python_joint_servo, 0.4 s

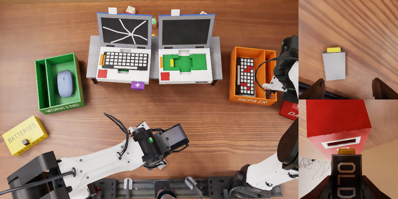R joints -18 101 71 -58 47 -80, 267 -470 144, -20 -70 -68, 89 -43 17, 33. L joints -65 85 48 -44 -1 -103, 113 6 67, 7 -15 -99, 60 -78 17, 55. Camera 24 27 902, 31 1 -95, -2 -100 -2
right.servo_j([-0.319, 1.757, 1.244, -1.009, 0.825, -1.392])
right.gripper.move(0.033)
left.servo_j([-1.138, 1.488, 0.842, -0.765, -0.013, -1.801])
left.gripper.move(0.055)

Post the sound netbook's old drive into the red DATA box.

right.servo_j([-0.320, 1.785, 1.246, -1.009, 0.822, -1.401])
right.gripper.move(0.000)
left.gripper.move(0.056)
